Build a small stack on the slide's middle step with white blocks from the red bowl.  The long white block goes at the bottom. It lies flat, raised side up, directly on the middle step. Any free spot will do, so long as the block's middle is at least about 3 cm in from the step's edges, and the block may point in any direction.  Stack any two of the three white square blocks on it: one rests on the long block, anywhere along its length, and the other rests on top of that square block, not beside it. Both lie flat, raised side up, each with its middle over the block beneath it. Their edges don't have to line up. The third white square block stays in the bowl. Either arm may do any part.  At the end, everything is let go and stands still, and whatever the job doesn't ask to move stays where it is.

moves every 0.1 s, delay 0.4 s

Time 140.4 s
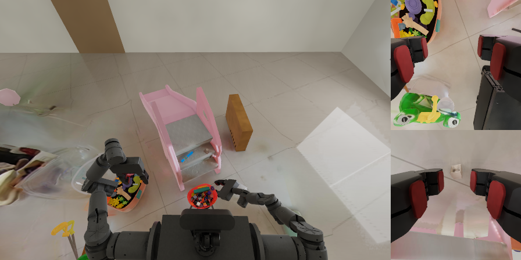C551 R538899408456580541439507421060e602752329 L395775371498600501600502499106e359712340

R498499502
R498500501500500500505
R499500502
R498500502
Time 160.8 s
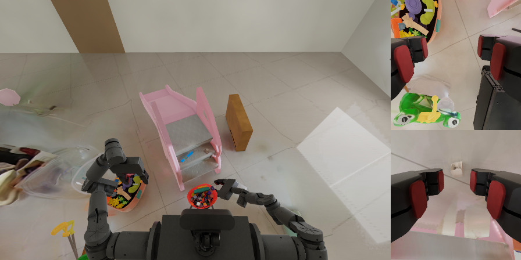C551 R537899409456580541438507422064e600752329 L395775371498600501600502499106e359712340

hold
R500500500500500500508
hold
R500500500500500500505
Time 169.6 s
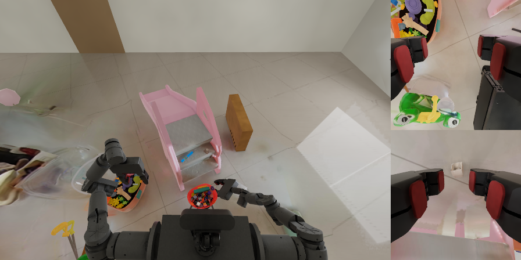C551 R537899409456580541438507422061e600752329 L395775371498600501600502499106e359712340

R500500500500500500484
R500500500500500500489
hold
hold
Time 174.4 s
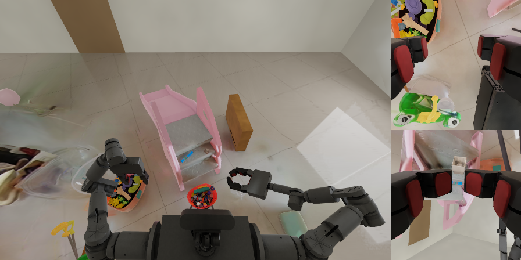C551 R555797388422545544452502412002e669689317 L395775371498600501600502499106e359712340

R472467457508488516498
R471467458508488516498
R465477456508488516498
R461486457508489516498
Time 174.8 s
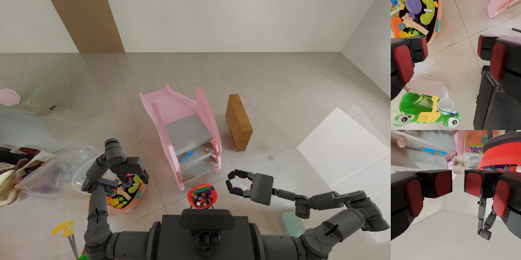C551 R547778374409521536464505407002e670693315 L395775371498600501600502499106e359712340

R459499462506490515498
R459510466504490513498
R467511475503492510498
R472510480503494508498
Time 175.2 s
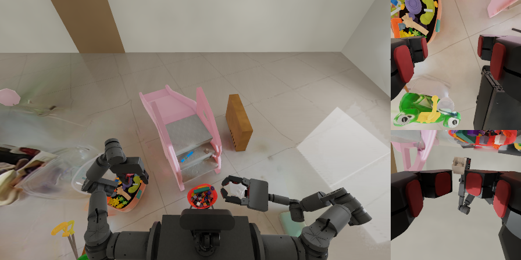C551 R533767356402496521479511403002e663708323 L395775371498600501600502499106e359712340

R478507484502496506498
R485507488501497504498
R492504494
R497501498
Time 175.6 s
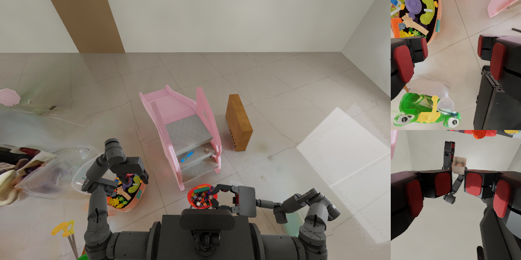C551 R518771344403478507489515402002e647730329 L395775371498600501600502499106e359712340

R500499500
hold
hold
R500501501
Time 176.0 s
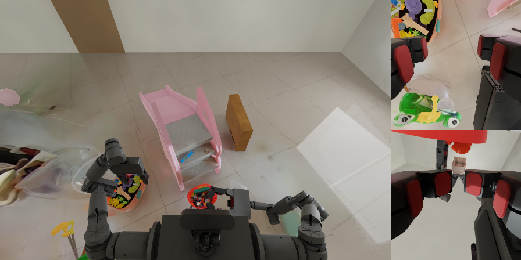C551 R512773340404473503492517402002e640738329 L395775371498600501600502499106e359712340

R500502501
R500501501
R500501501
R500502502
R500502502
R500501501
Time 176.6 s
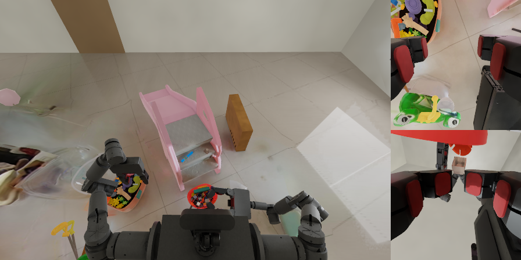C551 R512774340404473503492517402002e640738329 L395775371498600501600502499106e359712340

R500501501
R500501501
R500502501
R500502502
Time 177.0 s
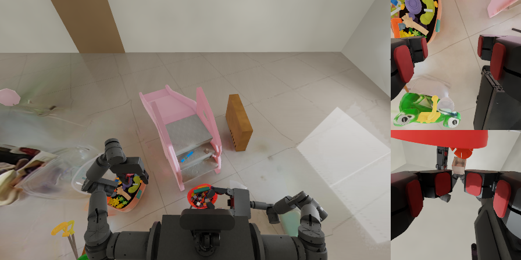C551 R512774341404473503492517402002e639739329 L395775371498600501600502499106e359712340

R500502502501500501498
R500501501
R500501501
R501502502
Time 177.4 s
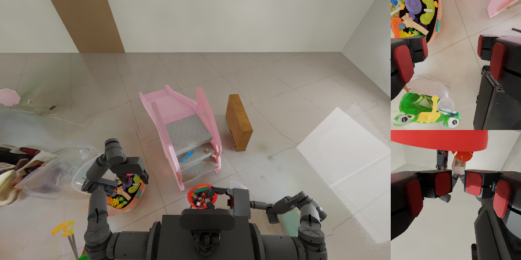C551 R512775341404473503492517402002e639740329 L395775371498600501600502499106e359712340

hold
R500501500
R500502500
R500502501
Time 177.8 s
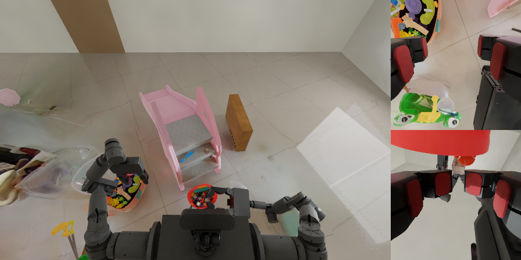C551 R512776342404473503492517402002e637741328 L395775371498600501600502499106e359712340

R500502501
R500502500
R500502500
R500502501
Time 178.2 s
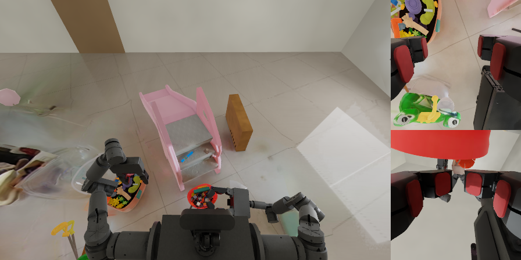C551 R512777342404473503492517402002e637742328 L395775371498600501600502499106e359712340

hold
R500501500
R500502500
R500502500
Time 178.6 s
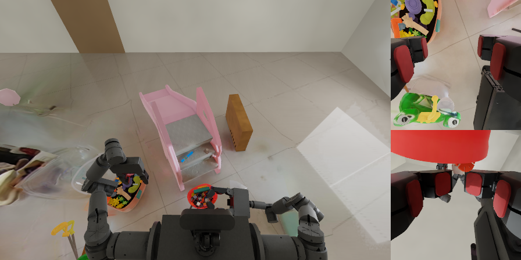C551 R512778342404473503492517402002e636743328 L395775371498600501600502499106e359712340

R500502500
R500502500
R500502500
R500502500
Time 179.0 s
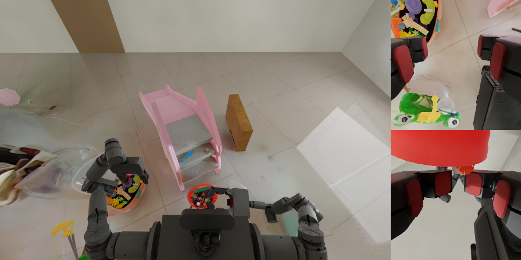C551 R512778342404473503492517402002e636743328 L395775371498600501600502499106e359712340

R500502500
R500502500
hold
hold
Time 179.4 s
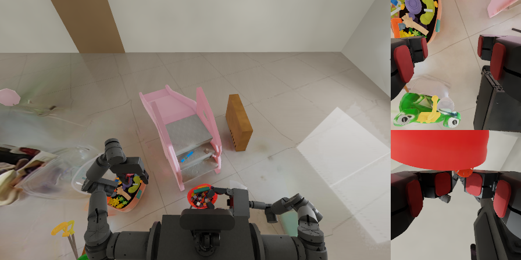C551 R512779342404473503492517402002e635744327 L395775371498600501600502499106e359712340

hold
hold
hold
R500500501500500500540
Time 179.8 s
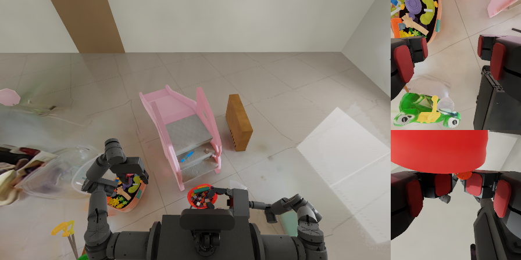C551 R512780342404473503492517402002e634745327 L395775371498600501600502499106e359712340

R500500500500500500540
R500500500500500501540
R500500500500500500540
R500500500500500500540
R500500500500500500526
R500500500500500500511
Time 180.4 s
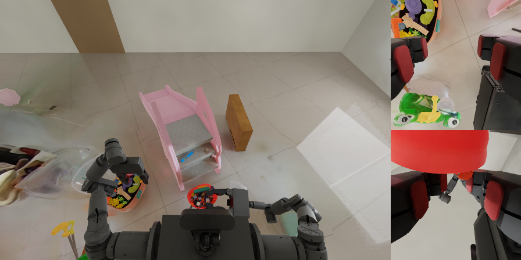C551 R512780342404472503492517402052e634745327 L395775371498600501600502499106e359712340

hold
hold
hold
hold
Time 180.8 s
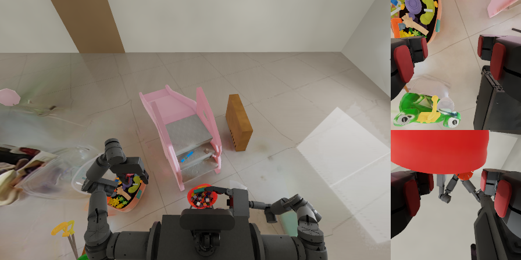C551 R512780342404472503492517402105e634745327 L395775371498600501600502499106e359712340

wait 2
R500499500
R500497500
R500493500
R500489500
R500484500
R500480500
R500480500
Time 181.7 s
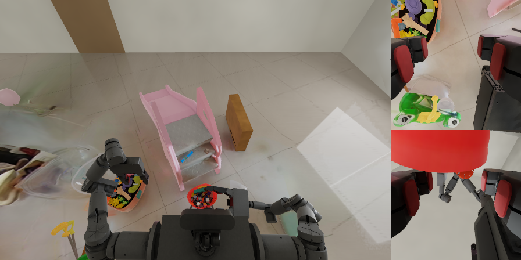C551 R512779343404472503492517402106e635744327 L395775371498600501600502499106e359712340

R500481500
R501490500
R501498501
hold
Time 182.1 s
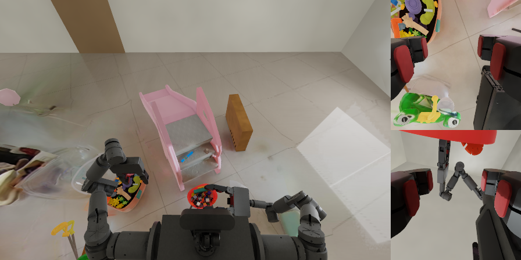C551 R512772343404472503492517402106e639739329 L395775371498600501600502499106e359712340

hold
hold
R501497504499499488500
R502495509499497476500
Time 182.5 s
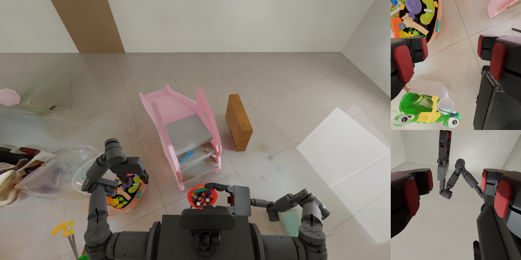C551 R512767343404472503492517402106e642733331 L395775371498600501600502499106e359712340

R504494513499498473500
R504494515500499473500
R504495514500499472500
R502496514500500472500
R503498516501503471500
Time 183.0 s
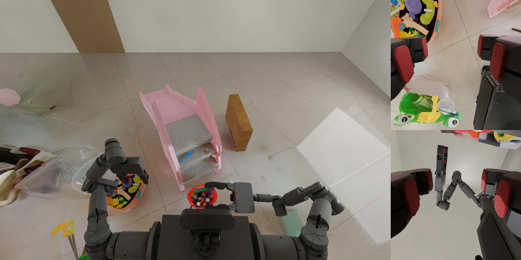C551 R512767345400494501498516401106e650713332 L395775371498600501600502499106e359712340

R502497515501504472500
R501498515501506473500
R501501514502507472500
R502503512501508472500e407417466
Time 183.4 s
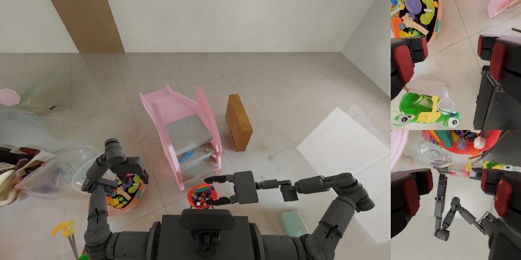C551 R514766351406535500504513401106e655675327 L395775371498600501600502499106e359712340

R501502511501509474500
R500505510500511475500
R500510507499512474500
R500512507498514476500
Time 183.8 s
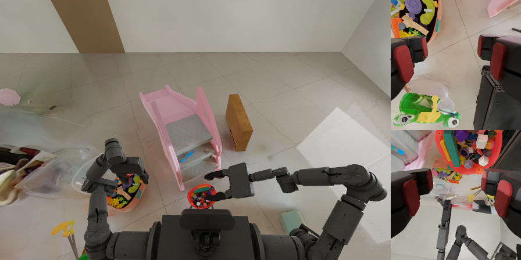C551 R515765356428569508500510401106e633643317 L395775371498600501600502499106e359712340

R500514502497515477500
R501516503498514479500
R500518503498513481500e486518535
R503518501498507488500e502510539
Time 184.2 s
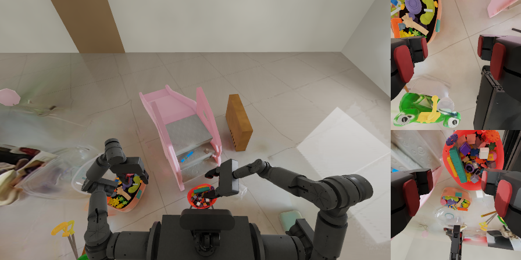C551 R514767359455588514487510401106e589624298 L395775371498600501600502499106e359712340

R503515503500502495500e502507524
R501509501
R501505500
R500502500
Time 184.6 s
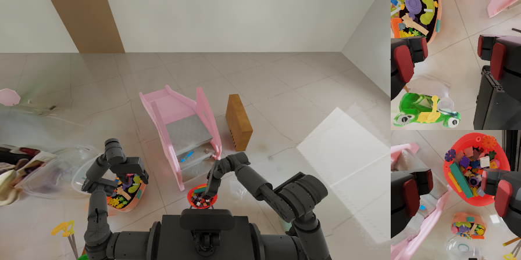C551 R513774361489598516469512406106e563633293 L395775371498600501600502499106e359712340

Re504500506
Re504500506
hold
hold
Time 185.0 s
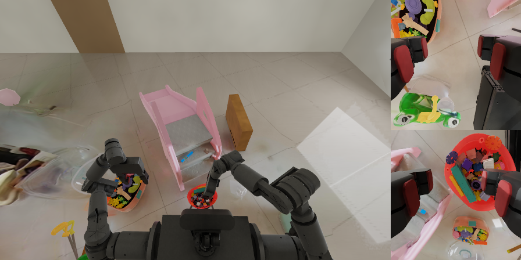C551 R514778362493598516469513406106e563635298 L395775371498600501600502499106e359712340

hold
R503503499
R507506498499500499500
R505506499
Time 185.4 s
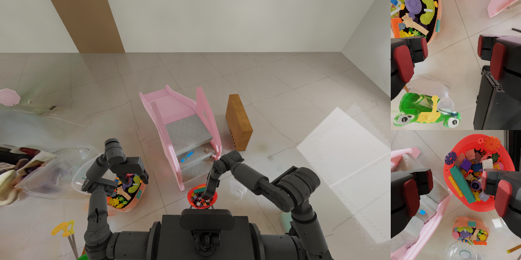C551 R514778361493598516469513406106e564634300 L395775371498600501600502499106e359712340

R501506499e508500512
R500504500e509499510
R501501501
hold
hold
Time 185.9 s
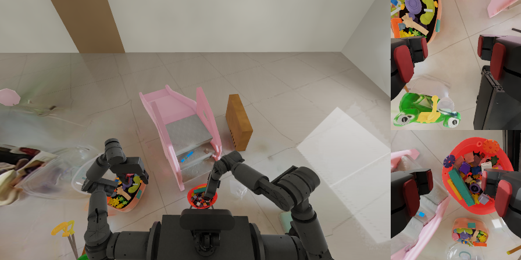C551 R516780360493599515469512406106e565635301 L395775371498600501600502499106e359712340

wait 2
R500501501
R500502501500499501500
R500502500
R499502502
Re507500508
R500502500e508500509
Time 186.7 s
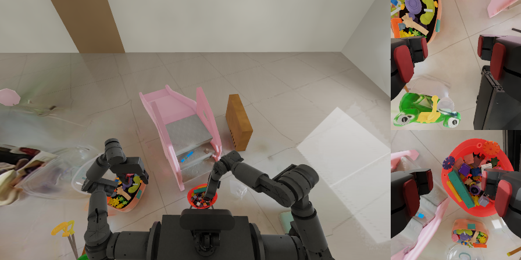C551 R516781361493599515469512406106e566635303 L395775371498600501600502499106e359712340

R500502499
R501502500
R500503500
R500502501
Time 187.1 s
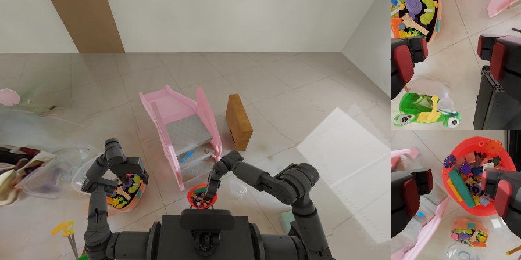C551 R516782361492599515469512406106e568635305 L395775371498600501600502499106e359712340

R500502500
R500502500
R500502500e504500505
R500503500e504500505
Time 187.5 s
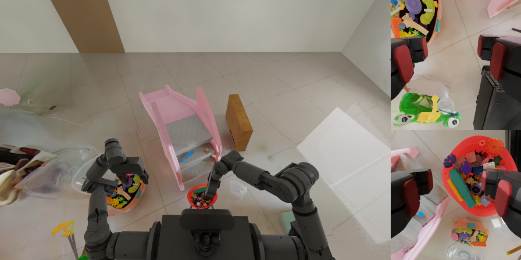C551 R516782361492598515469512406106e569635306 L395775371498600501600502499106e359712340

R500500500
R500500500
R500500500
R501499500
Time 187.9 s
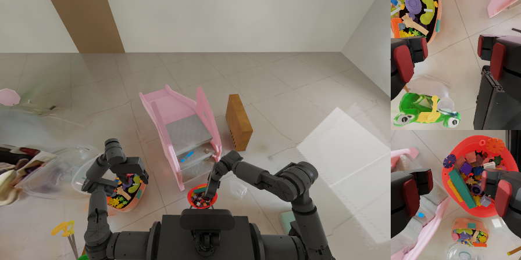C551 R516783361492598516469512406106e569635307 L395775371498600501600502499106e359712340

R501498500
R500498500
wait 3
R500501500
R500502500
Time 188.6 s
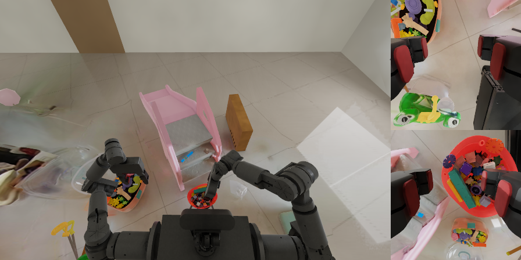C551 R516783361492598515469512406106e570635308 L395775371498600501600502499106e359712340

R498502500
R496501500
R494500500
R493500500
R494500500
R495500499
R497501499
hold
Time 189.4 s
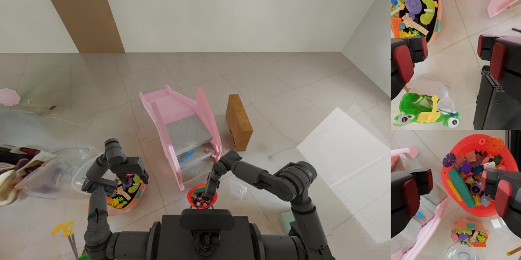C551 R515783361492598515470513406106e569636308 L395775371498600501600502499106e359712340

R500495500
R500490500
R499486499
R499483498500499502500
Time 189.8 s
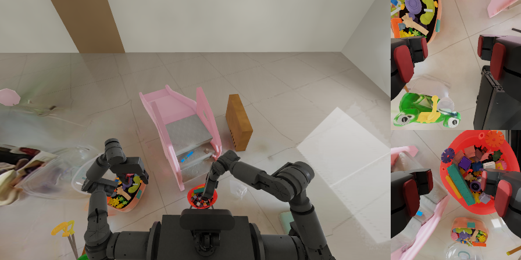C551 R513783361492598516470513406106e567636307 L395775371498600501600502499106e359712340

R497488488499494511500
R495493480499489518500
R493495478499487521500
R496498476498487522500
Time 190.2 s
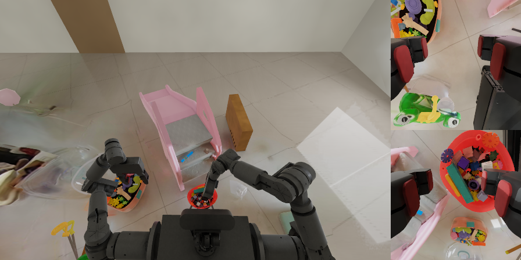C551 R513780360493599515470512405106e568636307 L395775371498600501600502499106e359712340

R493495484498489521500
R494499481498490517500
R498504490499494510500
R500509500500499504500
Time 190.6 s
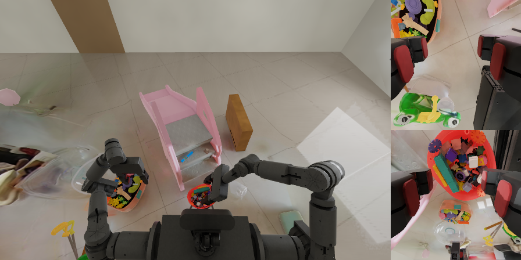C551 R510776352465593510484504401106e596631314 L395775371498600501600502499106e359712340

R499508500
R500504500
hold
hold
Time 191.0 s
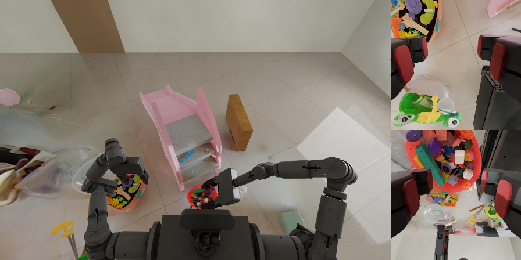C551 R509777345447585503495500400106e621641325 L395775371498600501600502499106e359712340

hold
hold
R501503499500499500460
R503506497500498500460
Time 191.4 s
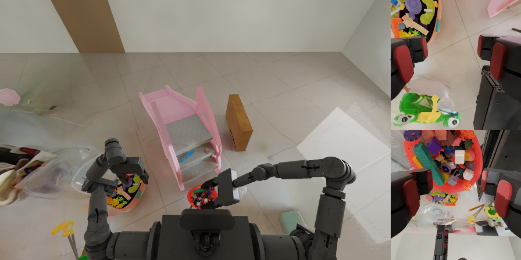C551 R508779345446584503495500400106e621643327 L395775371498600501600502499106e359712340

R502507497500499500487
R500507499500500500483
R500507500500500500495
R500508500500500500506
R500509500
R500509500
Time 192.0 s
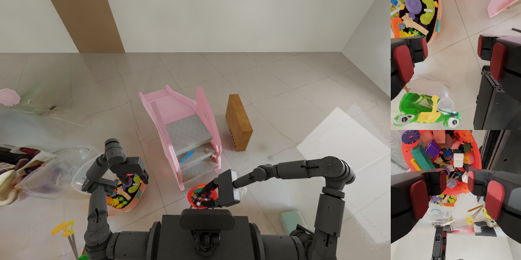C551 R509781345446584502497500400054e622644328 L395775371498600501600502499106e359712340

R500505500500500500506
R500505500500500500506
R500508500
R500508500500500500505
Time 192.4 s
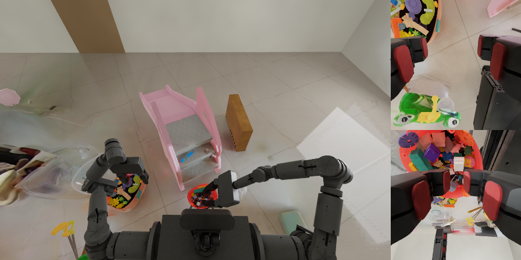C551 R509784345446584502496500400041e621647330 L395775371498600501600502499106e359712340

R500506500500500500508
R500504500
R500502499
R500501499500500500505
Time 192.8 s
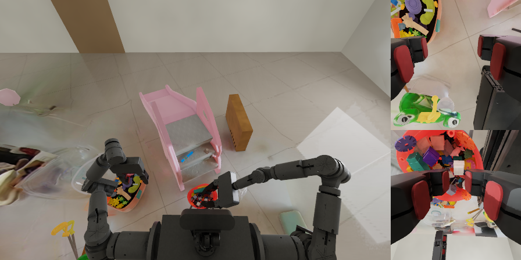C551 R509787345446584502496500400045e621648332 L395775371498600501600502499106e359712340

hold
hold
R500500500500500500508
hold
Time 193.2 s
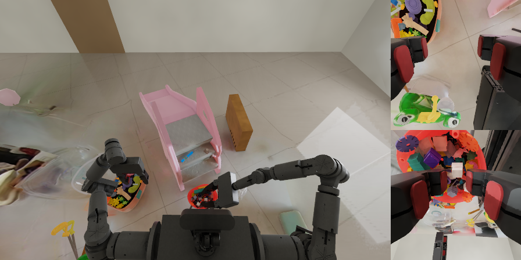C551 R509788345446584503496501400049e620650333 L395775371498600501600502499106e359712340

hold
R500500500500500500507
R500500500500500500506
hold
